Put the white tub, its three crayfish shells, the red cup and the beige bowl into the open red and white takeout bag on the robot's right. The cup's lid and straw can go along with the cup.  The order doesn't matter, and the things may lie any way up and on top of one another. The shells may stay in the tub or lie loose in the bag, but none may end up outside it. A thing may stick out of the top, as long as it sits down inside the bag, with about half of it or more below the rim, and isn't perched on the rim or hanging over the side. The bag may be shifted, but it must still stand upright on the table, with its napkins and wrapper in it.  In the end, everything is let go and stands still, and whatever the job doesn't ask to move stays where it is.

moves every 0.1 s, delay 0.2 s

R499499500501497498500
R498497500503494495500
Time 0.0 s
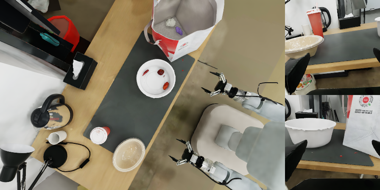C587 R591734285410500544544493590098e741734216 L544740187412504547548508588099e690734110

R497492501505490492494e519494555
R496490501506487490494e520492568
R494488500507487489483
R493489499506488489486
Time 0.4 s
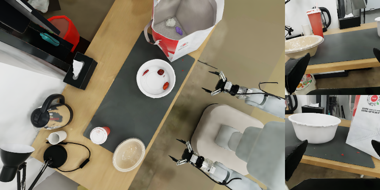C587 R590734284406507534533486593095e744733226 L544740187412504547548508588099e690734110

R490488497507488489479
R488489497508488488485
R484490493508489488478
R480491492508490488484
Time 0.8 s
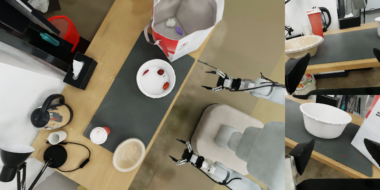C587 R586731283404524516509471595071e743732252 L544740187412504547548508588099e690734110

R474495487508491488485e463497568
R470497485508492488492e461456605
R470500484508493489495
R472505488510494489500
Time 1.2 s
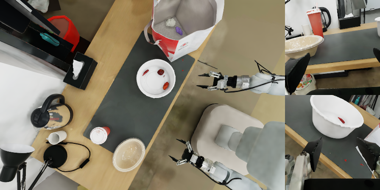C587 R576729278408539508492462592051e729724281 L544740187412504547548508588099e690734110

R473508487509496489500e432419572
R471507488508497489500e425426553
R469507488509497489500e417425541
R467508491511498488500e408414532
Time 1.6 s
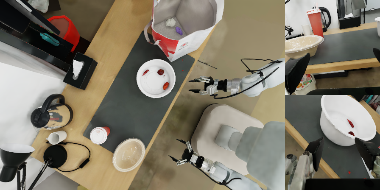C587 R566731271413549505480456587050e708698313 L544740187412504547548508588099e690734110

R464508491513498487500e402414521
R463507493515499487500e402414509
R473504502513500490500e428430501
R478501504511500493500e448448494
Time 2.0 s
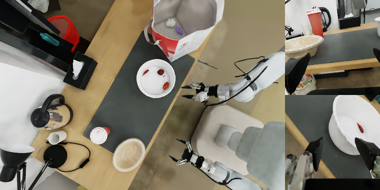C587 R555734263420560506471453583050e683680320 L544740187412504547548508588099e690734110

R482501499507500495500
R485503493504500496500
R488502495503500497500
R493502498e484479493
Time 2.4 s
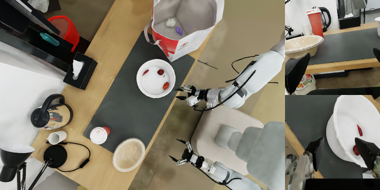C587 R548734262425565512466446577050e663662319 L544740187412504547548508588099e690734110

R494501499502500499500e486478493
R494501498502500498500
R494501496
R494501497502500498500e485480490
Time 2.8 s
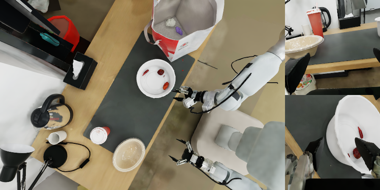C587 R545735261426566514465445576050e656655315 L544740187412504547548508588099e690734110

R494500497e483474488
R493499498502500499500
R497501500
Re496494496
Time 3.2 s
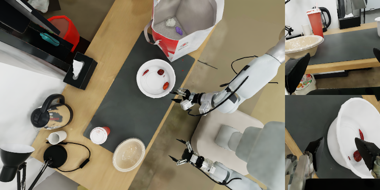C587 R543735259428568515463445575050e651650312 L544740187412504547548508588099e690734110

Re498494497
hold
hold
hold
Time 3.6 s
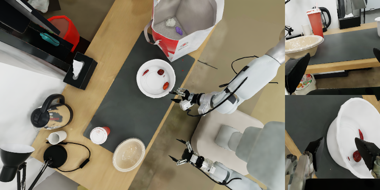C587 R542735259428568515463444574050e649648311 L544740187412504547548508588099e690734110

hold
R493507500
R486513500
R484516502e481491487
R486512503e482484485
R489508504
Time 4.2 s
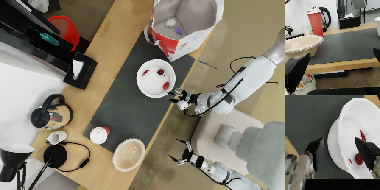C587 R538740259428568514463445575050e646648309 L544740187412504547548508588099e690734110

R494505503
R496506501e491487489
R495506501e489484487
R495504502
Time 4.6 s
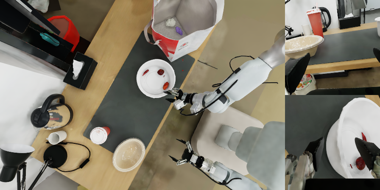C587 R535742260428568515463445575050e641644306 L544740187412504547548508588099e690734110

R495505503
R495506501e491494491
R495507501e490492490
R497503502501500499460
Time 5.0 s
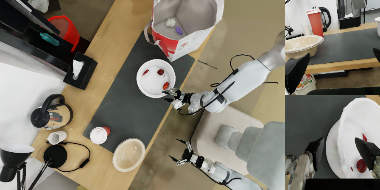C587 R533744260428568515463445575050e638640302 L544740187412504547548508588099e690734110

R499501502501500499460
R500500500501500500460
R501500500500500500479
R501501500500500500492
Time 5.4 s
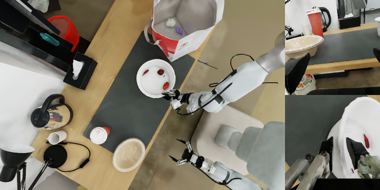C587 R532745261428568516463444574008e636639300 L544740187412504547548508588099e690734110

R501501500500500500492
R501501500500500500492
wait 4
R499487501
R498474501500498499492
R495453501500497500492
R494441502500497501492
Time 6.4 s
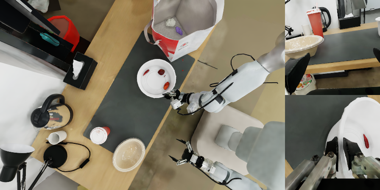C587 R532741261429569515461445574008e639635300 L544740187412504547548508588099e690734110

R494436502499497502492e528460492
R495437503e528460489
R495437507500498501492
R495438508
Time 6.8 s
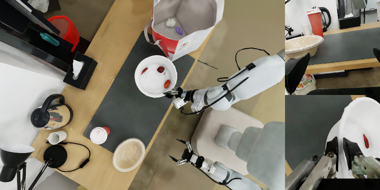C587 R531721261429569511458446573008e648624299 L544740187412504547548508588099e690734110

R494435513500499502492
R495436514499498501492e529473487
R496437521498500501492e529473486
R496437525499501502492
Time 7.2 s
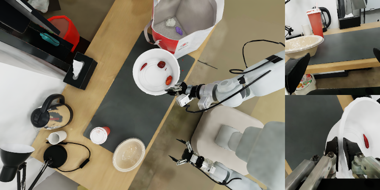C587 R531699264429570508456448573008e659614297 L544740187412504547548508588099e690734110

R500442529498501501492
R501444533496502500492
R504448539495504499492e520485489
R506451543494504499492e517485486
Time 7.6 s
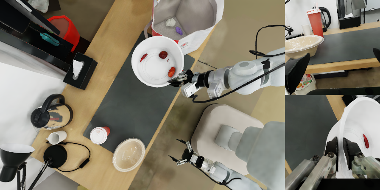C587 R532674274430572504455452575008e670606293 L544740187412504547548508588099e690734110

R505463535496503500492
R503473528497503500492
R502486513e503493492
R499491508e502493492
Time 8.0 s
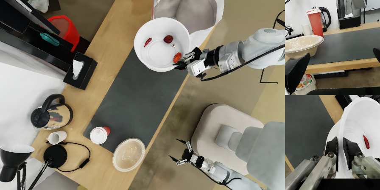C587 R534661287433574500456460581008e675603290 L544740187412504547548508588099e690734110

R499496499
R500497499
R500496499
R499496498
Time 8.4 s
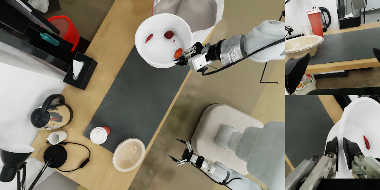C587 R534659289432574501458460581008e675602288 L544740187412504547548508588099e690734110

R499497498
R499497499
R499497499
R499497499
R500497499
R500497499
R500497499
R500497499
R500497499
R499498499
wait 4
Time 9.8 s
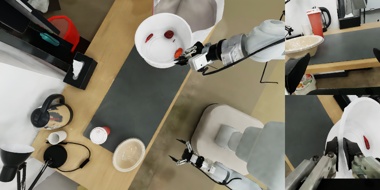C587 R534659289432573501458459581008e675602288 L544740187412504547548508588099e690734110

R503496509498501499492
R506491519496502499492
R508487532495503498492
R509487536495503498492e499493491
R509487538495504498492e496492489
R510488536495504497492
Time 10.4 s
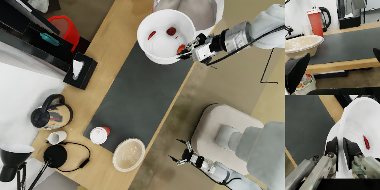C587 R537655297434575496458467585008e675602289 L544740187412504547548508588099e690734110

R510490536493503498492
R511496538493503497492
R512503539492504497492e488504503
R511507537492504497492e486505503
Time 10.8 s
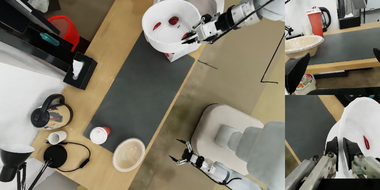C587 R542652310438578490459478589008e673601288 L544740187412504547548508588099e690734110

R511513534491504496492
R510515533490504496492
R511518533490504496492
R512518533490504497492
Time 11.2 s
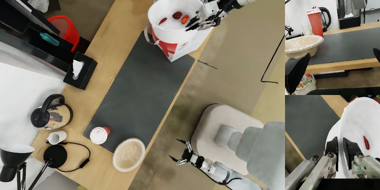C587 R545655321441579484462491592008e669604290 L544740187412504547548508588099e690734110

R512520531491504497492
R512522531491504497492
R510524527492503497492
R509526527493503498492
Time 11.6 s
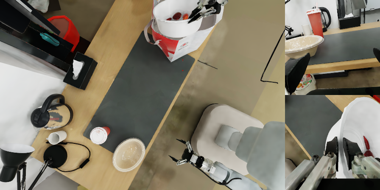C587 R550664333444578473466508594008e663613297 L544740187412504547548508588099e690734110

R507529521494501498492
R506532517496500499492
R505534510498499499492
R505534504499497498492
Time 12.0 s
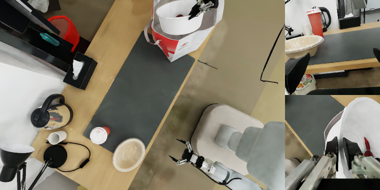C587 R553675341446578468468516593008e658621302 L544740187412504547548508588099e690734110

R503535499500495498492
R504536499501495498492
R504537500501496498492
R504538500501496498492
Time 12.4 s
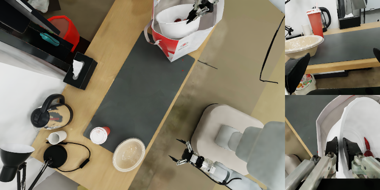C587 R554688342449578465462516591008e657627305 L544740187412504547548508588099e690734110

R504538500501496499492
R503534500502497499492
R503524500
R502519499500498499492
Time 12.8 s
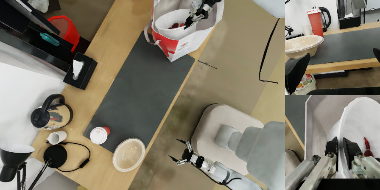C587 R555702342452580464458515589008e656631307 L544740187412504547548508588099e690734110

R502519501500498499492e501511506
R503519501501498499492e503511506
R502513501
R502511500
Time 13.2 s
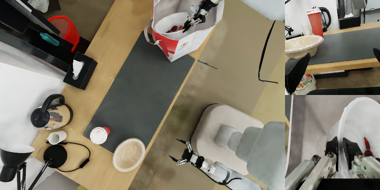C587 R555709341453580463455515588008e655634308 L544740187412504547548508588099e690734110

R502508500
R502508501
R502509501
R502510501500499500492
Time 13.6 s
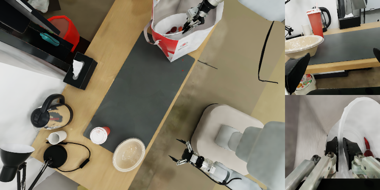C587 R555711341453580463455514588008e656635309 L544740187412504547548508588099e690734110

R502510500
R502507501
R501504501501500499522
R501502501501500499522
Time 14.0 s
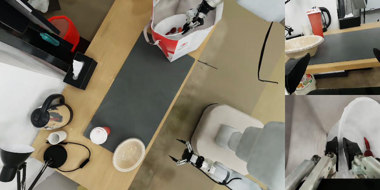C587 R555714341453580462454514588008e656636310 L544740187412504547548508588099e690734110

R501502501500500499518
R502502501500500499506
R502503501
R502503500
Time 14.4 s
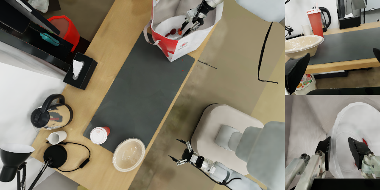C587 R555714341454580463454514588029e655637310 L544740187412504547548508588099e690734110

R502503500
R501503500
R501502501
R501502501
R502502500
R502503500
R502503500
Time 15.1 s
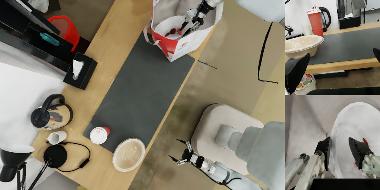C587 R555714341454580463454514588029e655637310 L544740187412504547548508588099e690734110

R502502501
R502502501
R502502501
R502502501
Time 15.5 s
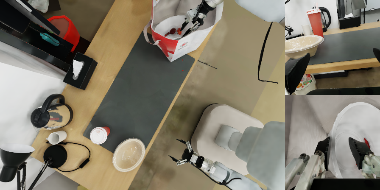C587 R555714341454580462454514587029e655637310 L544740187412504547548508588099e690734110

R502502501
R501501502
R501501502
hold
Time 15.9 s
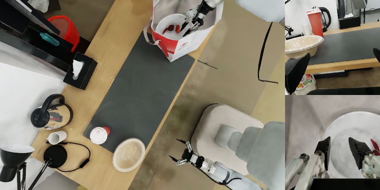C587 R555715341454581463454514588029e655637310 L544740187412504547548508588099e690734110

hold
R501502500
hold
hold
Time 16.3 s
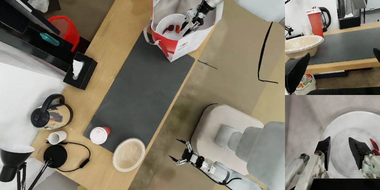C587 R556715341454581463454514588029e655637310 L544740187412504547548508588099e690734110

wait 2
R495490498501498502500
R490480497503497503500
R482465494504495506500
R477457491505494507500
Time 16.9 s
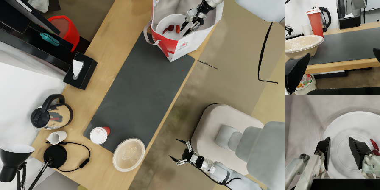C587 R555713341454581463453513587029e655636309 L544740187412504547548508588099e690734110

R475452486506493508500
R473449481507491509500
R474454474507490509500e500488493
R476463470506490508500e502489495
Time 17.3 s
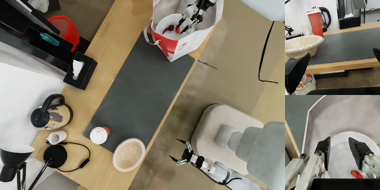C587 R545694336449578464443500582029e653631306 L544740187412504547548508588099e690734110

R480474467504491507500
R483483468504491505500
R485491466504491505500
R485495465504491505500
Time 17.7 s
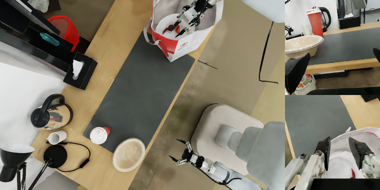C587 R538684326446576463435490575029e653627304 L544740187412504547548508588099e690734110

R488500464504491504500
R487503463504491504500
R488506463503492504500e503500502
R489508464503492504500e503502503
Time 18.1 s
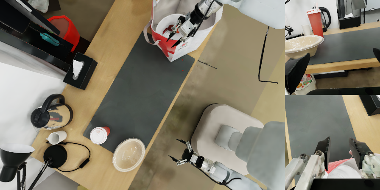C587 R532683311446575461427480565029e654624302 L544740187412504547548508588099e690734110

R491510464503492504500
R492513465503492504500
R492513464503492503507
R492512464503492503507
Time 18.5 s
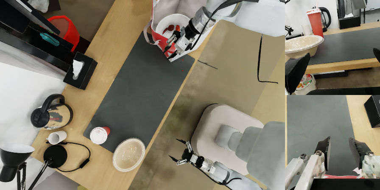C587 R528687298446573459422473556029e654624302 L544740187412504547548508588099e690734110

R491513464503492504508
R492515465503492504505e496506502
R493516464503492503506e495507502
R494515464503493503500
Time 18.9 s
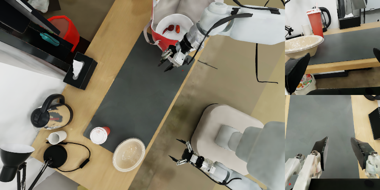C587 R524693285446573457418466546038e652624301 L544740187412504547548508588099e690734110

R494515466503493504505
R494516464503492504500
R494517465503493503505
R494516464503493503500
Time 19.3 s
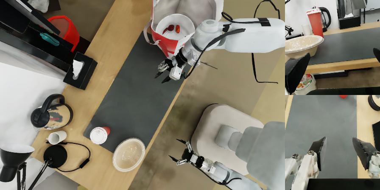C587 R521699272446572455416460537043e649625301 L544740187412504547548508588099e690734110

R495516465503493504505e490508500
R495517466503493504500e490510501
R495517465502493503500
R495516465502493503500
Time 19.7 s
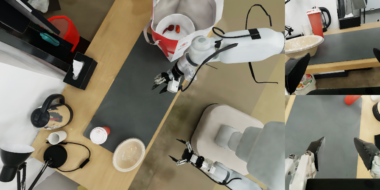C587 R519705260447571454415454527048e645627299 L544740187412504547548508588099e690734110

R495516464503493504500
R496516466503493504500
R496516465502493504500e486509496
R496516466502493504500e486511496
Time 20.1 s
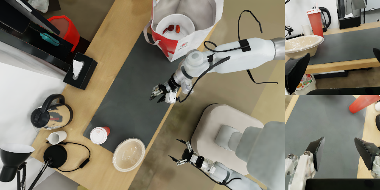C587 R516712247447570452416448517049e640629297 L544740187412504547548508588099e690734110

R496517465503493503500
R496516464503493504500
R496516465502493504500
R497517467502494504500
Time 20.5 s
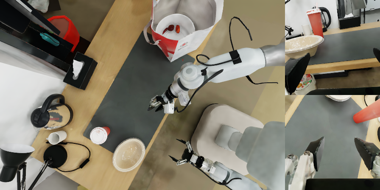C587 R514718234447569451418443507049e634632294 L544740187412504547548508588099e690734110

R496516466503494504500e485515495
R497516465503493504500e485517495
R497516465502493504500
R497516465502494504500
